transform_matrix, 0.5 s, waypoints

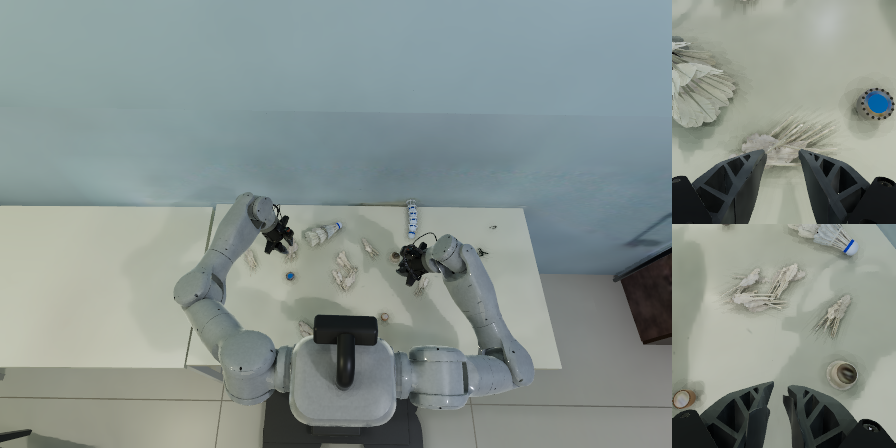R 363 -184 137, 18 45 -88, 93 -37 0, 14. L 461 204 46, -11 -34 -93, -93 36 -2, 25. Camera -116 15 1334, 47 1 -88, 4 -100 1
right matrix: 0.328 0.928 0.179 0.363 0.813 -0.373 0.447 -0.184 0.481 -0.001 -0.877 0.137; gripper: 0.014
left matrix: -0.345 -0.932 -0.110 0.461 -0.868 0.361 -0.341 0.204 0.358 -0.022 -0.934 0.046; gripper: 0.025

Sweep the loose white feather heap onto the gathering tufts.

right matrix: 0.328 0.928 0.178 0.363 0.813 -0.373 0.447 -0.184 0.481 -0.002 -0.877 0.137
left matrix: -0.382 -0.916 -0.124 0.469 -0.877 0.401 -0.266 0.225 0.293 0.007 -0.956 0.036
